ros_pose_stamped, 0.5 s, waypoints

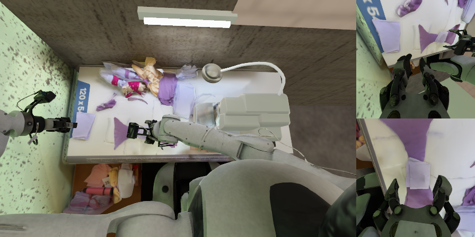R 277 291 38, 9 45 -89, 98 -17 1, 96. L 301 576 194, 13 -40 -91, -7 -92 39, 19. Camera 158 198 864, 22 -8 -97, -6 -100 7
right_pose: {position: {x: 0.2767, y: 0.2908, z: 0.0377}, orientation: {x: -0.744, y: -0.625, z: -0.184, w: 0.150}}
right_gripper: {position: 0.0956}
left_pose: {position: {x: 0.3010, y: 0.5761, z: 0.1938}, orientation: {x: 0.976, y: -0.022, z: 0.071, w: 0.204}}
left_gripper: {position: 0.0188}

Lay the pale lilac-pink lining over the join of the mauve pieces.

right_pose: {position: {x: 0.2557, y: 0.2657, z: 0.1238}, orientation: {x: -0.761, y: -0.596, z: -0.204, w: 0.159}}
left_pose: {position: {x: 0.3010, y: 0.5760, z: 0.1937}, orientation: {x: 0.976, y: -0.022, z: 0.072, w: 0.203}}
left_gripper: {position: 0.0203}
